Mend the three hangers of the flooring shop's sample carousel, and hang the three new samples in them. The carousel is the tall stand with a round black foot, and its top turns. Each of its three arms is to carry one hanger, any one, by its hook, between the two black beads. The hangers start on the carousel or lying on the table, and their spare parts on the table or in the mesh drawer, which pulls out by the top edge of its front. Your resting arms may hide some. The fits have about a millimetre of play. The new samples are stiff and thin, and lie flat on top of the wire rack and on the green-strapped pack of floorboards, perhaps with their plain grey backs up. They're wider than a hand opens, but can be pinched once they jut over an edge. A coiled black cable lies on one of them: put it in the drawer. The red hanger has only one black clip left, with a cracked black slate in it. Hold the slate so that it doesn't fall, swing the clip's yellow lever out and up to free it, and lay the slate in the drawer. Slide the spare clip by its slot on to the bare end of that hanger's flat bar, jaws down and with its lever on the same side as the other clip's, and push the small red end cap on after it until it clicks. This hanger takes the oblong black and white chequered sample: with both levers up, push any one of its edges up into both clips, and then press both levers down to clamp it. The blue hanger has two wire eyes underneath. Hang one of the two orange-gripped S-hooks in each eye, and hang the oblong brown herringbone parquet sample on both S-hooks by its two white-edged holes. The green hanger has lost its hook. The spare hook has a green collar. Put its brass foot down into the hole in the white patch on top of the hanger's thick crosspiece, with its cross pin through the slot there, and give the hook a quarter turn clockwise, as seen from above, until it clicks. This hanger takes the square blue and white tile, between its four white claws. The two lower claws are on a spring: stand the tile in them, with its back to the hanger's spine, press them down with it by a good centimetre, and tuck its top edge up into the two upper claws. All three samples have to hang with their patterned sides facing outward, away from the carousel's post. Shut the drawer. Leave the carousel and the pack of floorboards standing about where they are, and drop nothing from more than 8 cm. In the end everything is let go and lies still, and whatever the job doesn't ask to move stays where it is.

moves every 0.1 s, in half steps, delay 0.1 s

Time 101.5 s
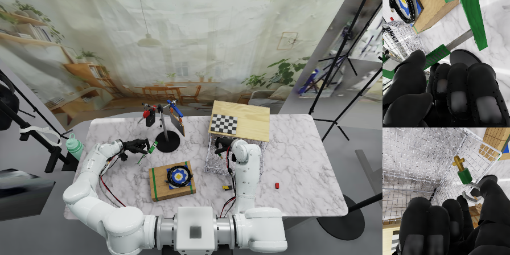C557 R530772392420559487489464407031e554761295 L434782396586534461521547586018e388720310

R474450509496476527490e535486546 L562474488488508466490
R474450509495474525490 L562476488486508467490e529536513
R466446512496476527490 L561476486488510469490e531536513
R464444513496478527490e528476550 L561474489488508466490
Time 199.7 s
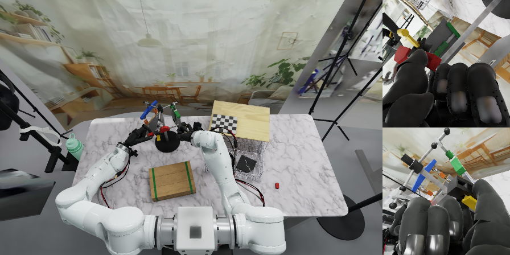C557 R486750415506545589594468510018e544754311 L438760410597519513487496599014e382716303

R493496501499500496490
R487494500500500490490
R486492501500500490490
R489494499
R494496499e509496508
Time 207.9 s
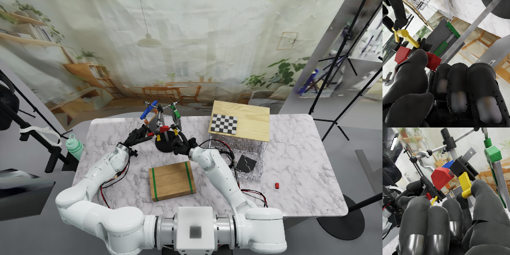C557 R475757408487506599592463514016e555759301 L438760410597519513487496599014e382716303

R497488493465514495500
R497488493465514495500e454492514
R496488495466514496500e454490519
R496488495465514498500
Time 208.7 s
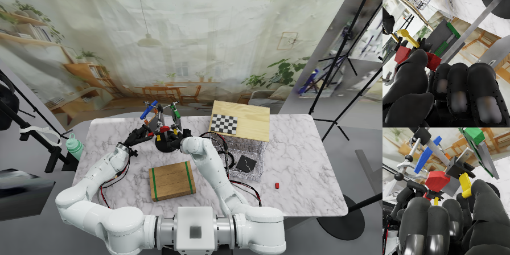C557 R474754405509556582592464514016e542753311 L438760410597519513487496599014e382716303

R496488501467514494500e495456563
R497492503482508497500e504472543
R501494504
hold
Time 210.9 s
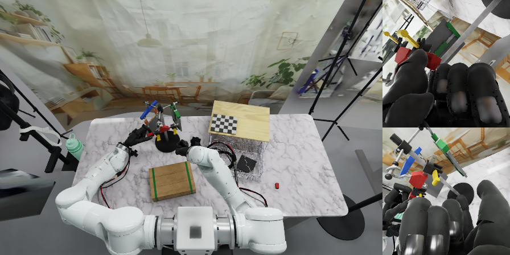C557 R494754393528548583589455496027e556759300 L438760410597519513487496599014e382716303

R543518480512504496500e511518434
R545518479511504491500e508514437
R554516474511506488500
R566522470513506484500
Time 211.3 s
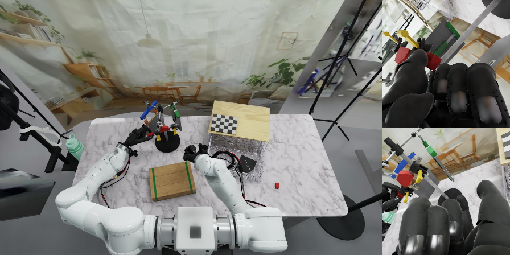C557 R505757388534537586586450488027e562762288 L438760410597519513487496599014e382716303

R545514479510504490500
R546514478507502487500e522500448
R557512475512502480500e530496442
R566518470512504480500
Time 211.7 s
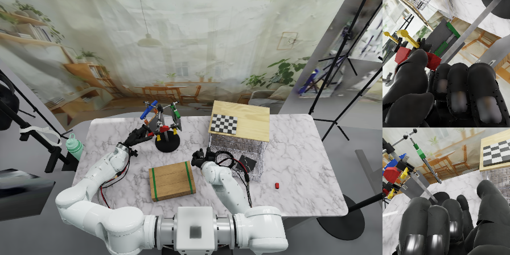C557 R516760384539525588579442481027e570762277 L438760410597519513487496599014e382716303

R564518468511504476500
R567516469510502471500
R554514471507500477500
R555512473507500474500
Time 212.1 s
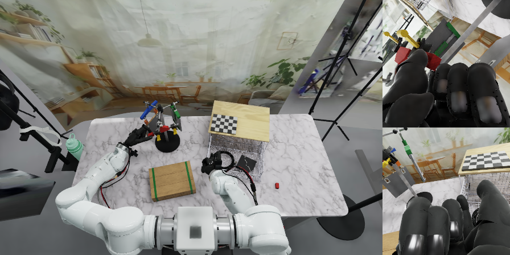C557 R528763378544511589568431475027e580758268 L438760410597519513487496599014e382716303

R561512471508500468500
R546512478504500476500
R546512478503500475500
R558510473506500467500e540468467
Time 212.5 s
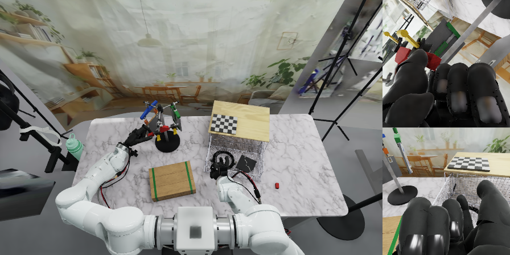C557 R539764374545498589552420472027e589753262 L438760410597519513487496599014e382716303

R538508480502500477500e525478474
R535510479500498477505
R549508478504498466505
R558516473501498460500
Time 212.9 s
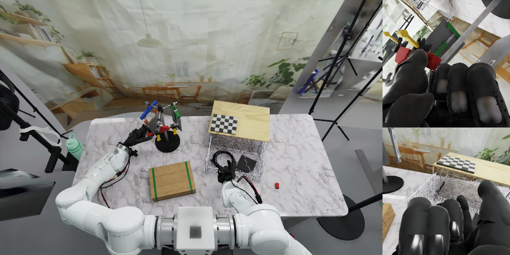C557 R549766369543486589534411469031e597747258 L438760410597519513487496599014e382716303

R557516472498498460500
R555516473498496460500
R554516474497496461500
R554518474496498460500
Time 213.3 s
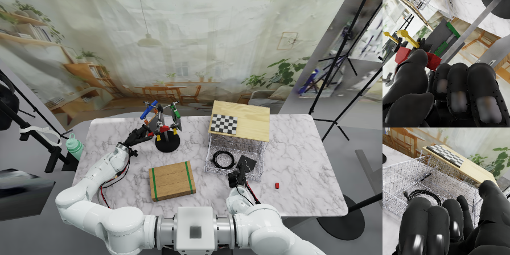C557 R560768364535475590508405470031e605738256 L438760410597519513487496599014e382716303

R552516476494496461500e525464490
R551518477493496462500
R552518478493498459500
R548520479491496461500
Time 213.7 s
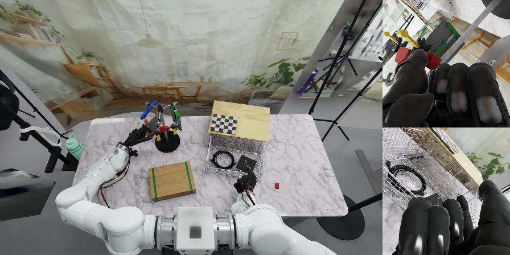C557 R571771360525469592481406473031e611731255 L438760410597519513487496599014e382716303

R545520479491496464500
R546520481490496462500
R546522481488496460500
R547522482487496462500e507482489
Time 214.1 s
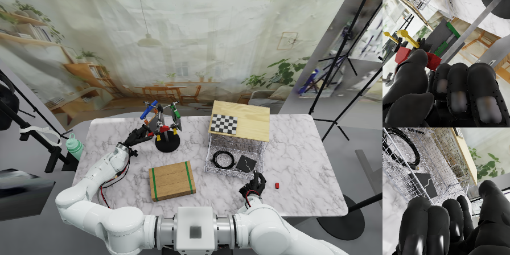C557 R580774356513470594456413478031e614725255 L438760410597519513487496599014e382716303

R547526482485496463500e502486483
R547526482484496464500
R547528482484496464500
R544528485484496464500e498494488
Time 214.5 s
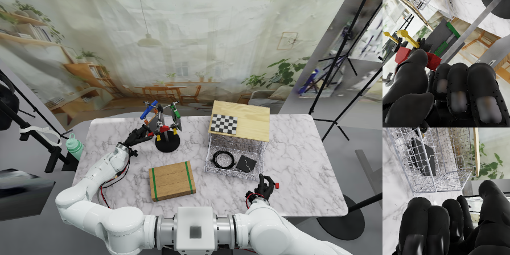C557 R589779353503478598435425485031e616722254 L438760410597519513487496599014e382716303

R544532485481498464500e491500479
R546532483481498467500
R546532486479498468500
R545534489476498468500e490506485
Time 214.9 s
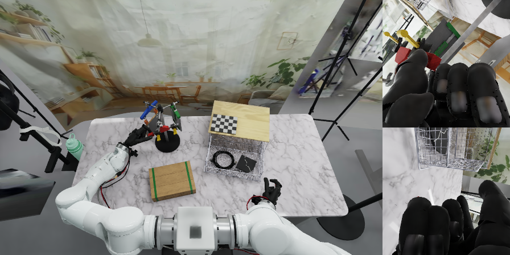C557 R598786350497493600419442493031e615721253 L438760410597519513487496599014e382716303

R542536489476498468500e483516475
R544540488474500472500
R544542490472500471500
R539542494472500471500e482526491
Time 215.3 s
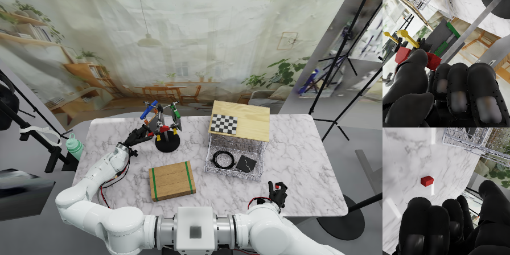C557 R606794348495513599408461501031e614724251 L438760410597519513487496599014e382716303

R537546495471500474500e473534486
R539550494470504478500
R537546498470504478500
R518526500483502488500e478528495
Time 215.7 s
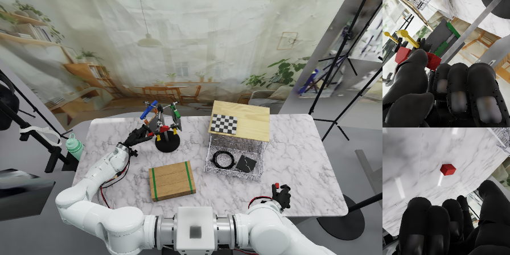C557 R614803347500536593402480508031e610729251 L438760410597519513487496599014e382716303

R516526500486502489500e473532489
R525532495481504487500
R523530500481504487500
R510518500489502493500
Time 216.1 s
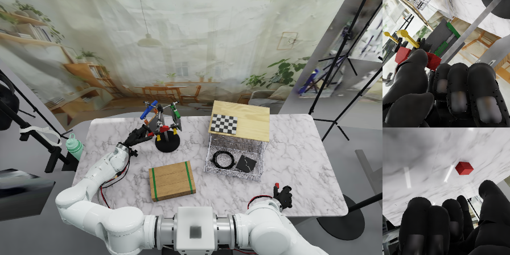C557 R618809347505547588401490511031e607734251 L438760410597519513487496599014e382716303

R507516499491500495500e478520492
R510518497489500493500e476522489
R513516494491504495500
R510514500491502495500
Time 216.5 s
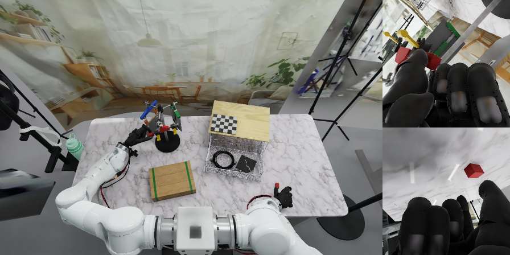C557 R620812346508553585401495512031e604737251 L438760410597519513487496599014e382716303

R508512501493502495500
R507514499493502495500
R506514498491500495500e484516500
R504510499495500497500e485514497
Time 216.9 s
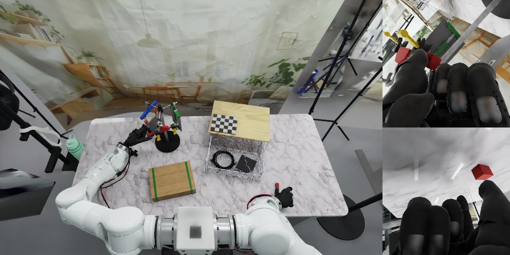C557 R621814346510557581401500512031e603739252 L438760410597519513487496599014e382716303

R503506497
hold
hold
hold
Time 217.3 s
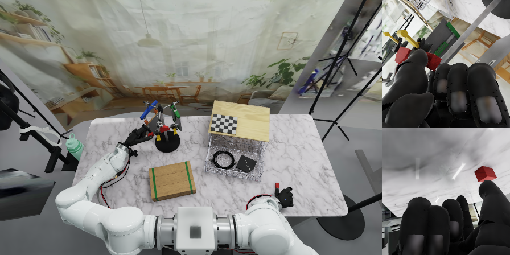C557 R621815346511558581401500513031e601741253 L438760410597519513487496599014e382716303

R493510516
R487516529498502501500
R484516528
R490514523
R495514519
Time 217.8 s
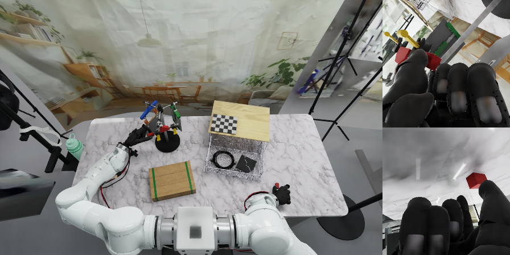C557 R620817351511558581401500514031e599744256 L438760410597519513487496599014e382716303

R495512517
R496510514500502503500
R498510510498500501492
R500510510500500500492
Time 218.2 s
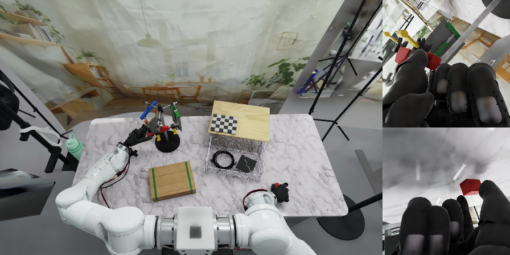C557 R619819354511558581401499514030e598746259 L438760410597519513487496599014e382716303

R500510510
R499510511
R498506507500500500481
R498502501498500501481
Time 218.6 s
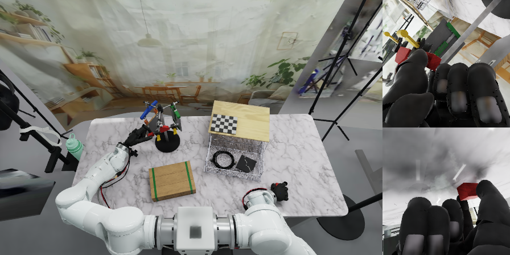C557 R620821356512558581401499515015e597747261 L438760410597519513487496599014e382716303

R499502498498500501494
R499502498500500500494
R499502498500500500494
hold
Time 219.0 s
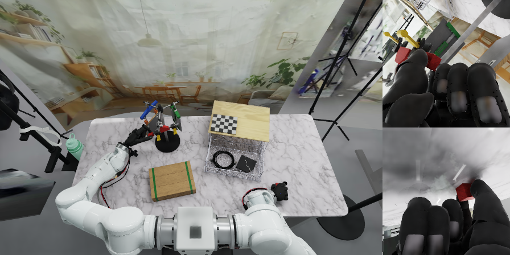C557 R619821356511558581401499515015e598747260 L438760410597519513487496599014e382716303

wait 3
R496464498500498500490
R490428498
R461418490507484502490
R427430480512470506490
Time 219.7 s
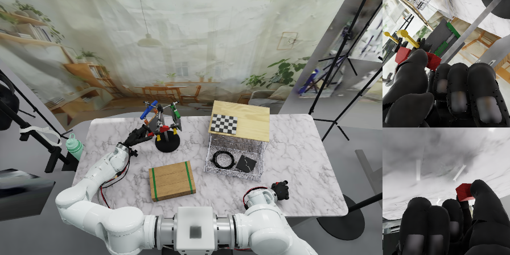C557 R616810355507557582401498510015e601743256 L438760410597519513487496599014e382716303

R420452472509468505490
R428464478507474505490
R435468483505476503490
R458478490504484502490
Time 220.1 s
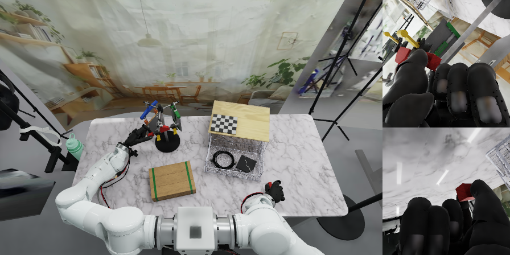C557 R600802351489552585401495490015e606734250 L438760410597519513487496599014e382716303

R457478494504482502490e507482487
R445468499507478502490e510478490
R438464499505476503490
R459478500504484502490
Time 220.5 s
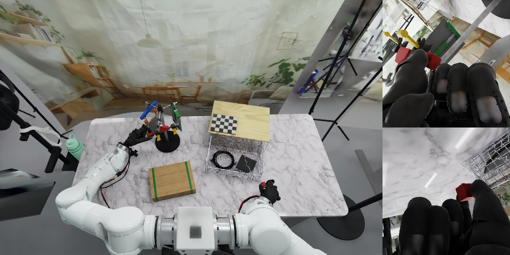C557 R590796350476549584403494476015e609730249 L438760410597519513487496599014e382716303

R458478506504482502490
R445470511504478499490
R436464516506474501490
R458476511504484502490
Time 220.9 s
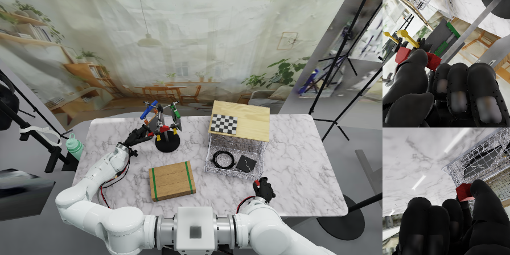C557 R580791352464546581408494462015e612727251 L438760410597519513487496599014e382716303

R461476516503484500490
R448470522503478497490
R440462528506474498490
R461474519504482499490
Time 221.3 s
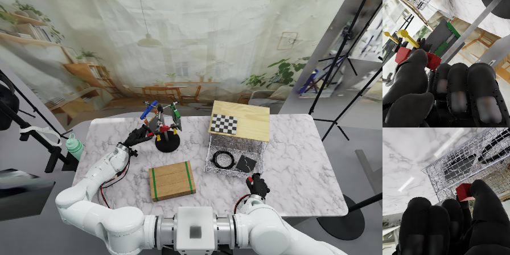C557 R570786355453545576414495449015e615725256 L438760410597519513487496599014e382716303

R462476523503482497490
R450470530502478496490
R443462538503476497490
R462472526504484499490
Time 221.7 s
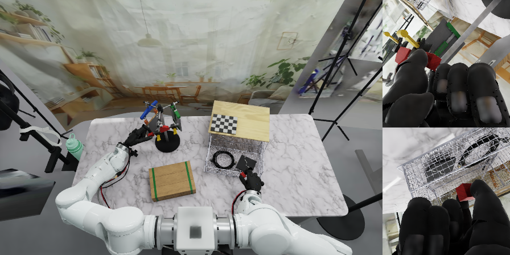C557 R560781360443545569422497437015e617725262 L438760410597519513487496599014e382716303

R463472527503482497490
R452472533502478496490
R447462543505476493490
R464474529502484496490
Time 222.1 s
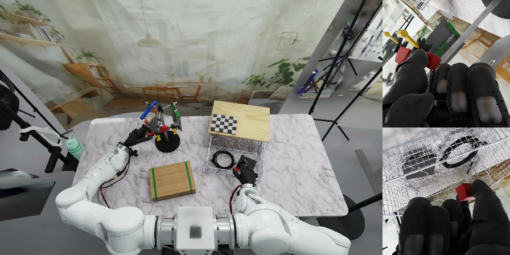C557 R551777366435546560432500427015e618725268 L438760410597519513487496599014e382716303

R467472532502484496490
R456470538501478494490
R450462546504476492490
R468472534503484495490
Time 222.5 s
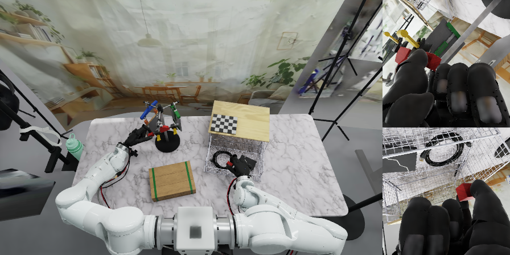C557 R543772373429549550443502418015e618726276 L438760410597519513487496599014e382716303

R468472534502486496490
R457472540499480493490
R449462549501478492490
R467472535503486495490
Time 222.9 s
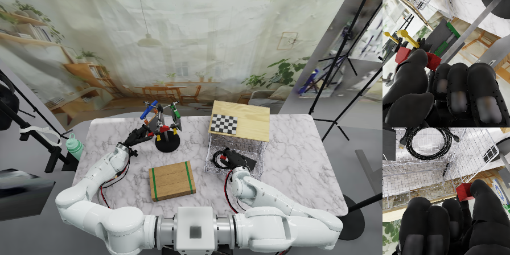C557 R535767380425553540455503411015e617727284 L438760410597519513487496599014e382716303

R467472535503486495490
R457474540498480491490
R451462550500478490490
R468470536502486493490e482512538
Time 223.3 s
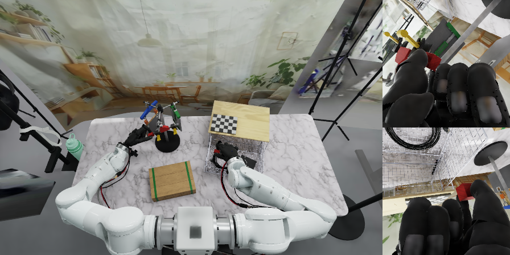C557 R526762387424558529467504406015e614728294 L438760410597519513487496599014e382716303

R467470535501486492490e477512539
R459472541497482490490
R451460550500480490490
R468472536501488492490
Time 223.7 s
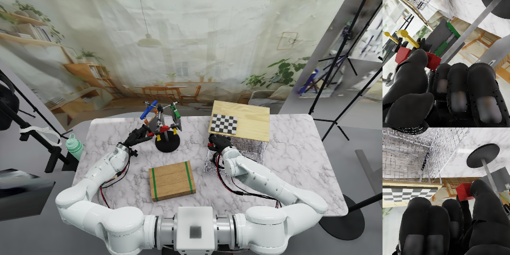C557 R518757394425564519479504402015e609729304 L438760410597519513487496599014e382716303

R467472535501488492490
R457472540496484488490
R449462549497482487490
R468470536501490492490
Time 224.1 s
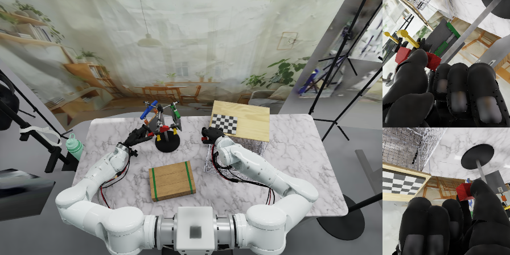C557 R510753401429570509490502401015e603727316 L438760410597519513487496599014e382716303

R467472535500490490490
R456472538496486485490
R445460547497484484490
R465472533500490490490
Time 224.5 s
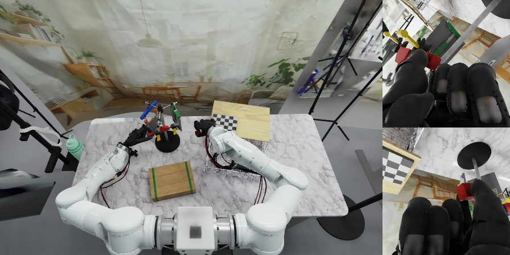C557 R501748408435576500500500400015e595723327 L438760410597519513487496599014e382716303

R467474532498490488490
R464476535496488485490
R459468538498490488490
R470474532498492491490
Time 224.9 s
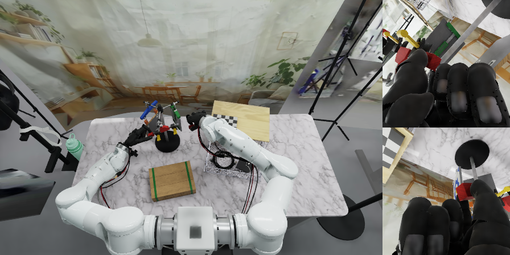C557 R493743414442581494508497400015e586718336 L438760410597519513487496599014e382716303

R479484522498494494490
R480490514499498496490
R479498506499498496490
R480498504
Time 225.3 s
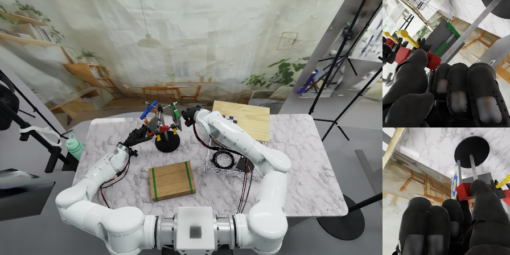C557 R489741417445583490511496401015e580714340 L438760410597519513487496599014e382716303

R484500505
R485500504500498497490
R485498504
R487496506
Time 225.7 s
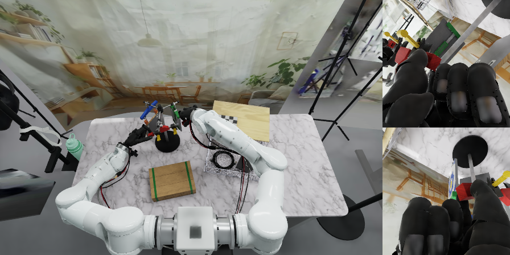C557 R485742417446584490512495401015e577714341 L438760410597519513487496599014e382716303

R488498504
R494500502
hold
hold
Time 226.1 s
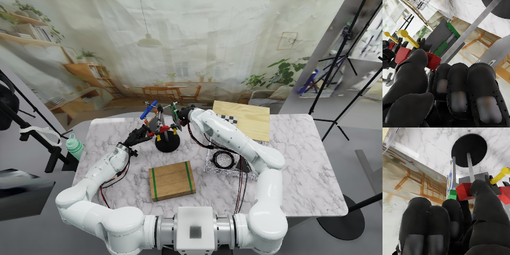C557 R484742417447584489512495401015e575713342 L438760410597519513487496599014e382716303

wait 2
R493498501501498502490
R487498500503498503490
R486500499
R487504497
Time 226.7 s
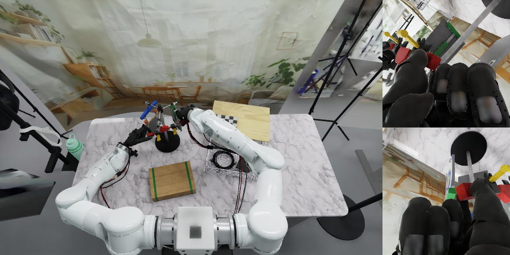C557 R482741418446583490513497401015e574714342 L438760410597519513487496599014e382716303

R487504497501500502490
R486506496
R486508496
R490504498
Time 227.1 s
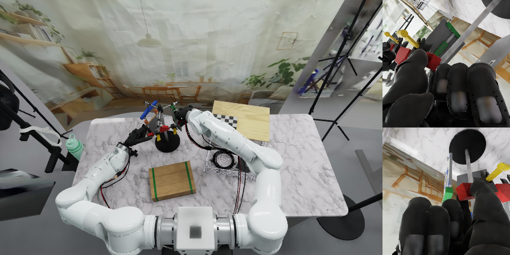C557 R480742418445583491512497401015e573714342 L438760410597519514487496599014e382716303

R495504497
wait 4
R496502498
R490504498498498501490
R487506497
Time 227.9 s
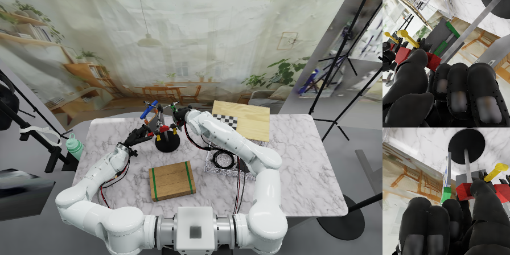C557 R479743417445583490513497401015e572715343 L438760410597519514487496599014e382716303

R486506496498498501490
R487504497498498501490
R487506497
R491504495
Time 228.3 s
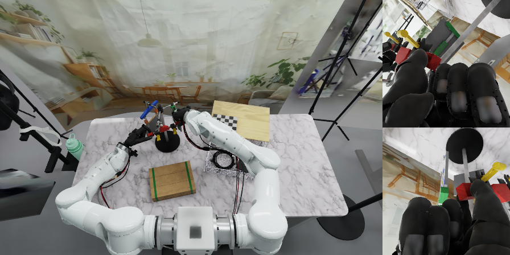C557 R477743417445583490513497401015e571715343 L438760410597519514487496599014e382716303

R492504493
R492504493
R492504493
R492504493
R494504492
R494504492
R492504493
R492504493
R494504492
R494504492
R494504492
R494504492
R492504491
R490504490
R490504490
R491504489
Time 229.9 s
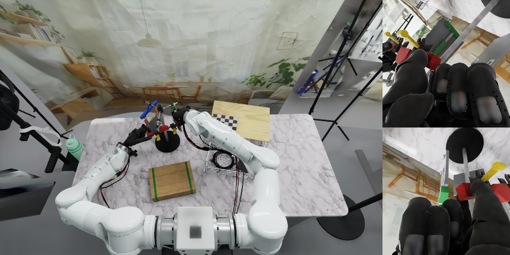C557 R477743417444583490513497401014e571715343 L438760410597519514487496599014e382716303

R491504489
R490504490
R490506490
R490506490
R491504489
R491504489
R490504490
R490506490
R490506490
R491504489
R491504489
R495504494
R497502497498498501490
R497502497498500501523
R496502495500500500523
R496502495500498500516
L494498502
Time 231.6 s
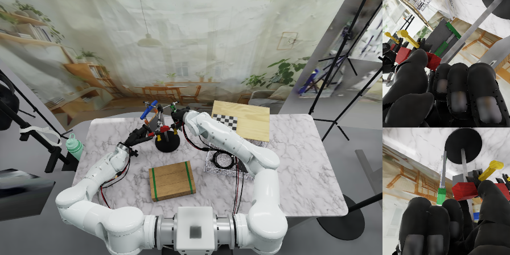C557 R476744416444582489514497401031e571715343 L439760410597519513488496599014e383716303

R503498503 L494498502
R503498503 L496500501
R503498503 L496500501
R510482502 L497500503
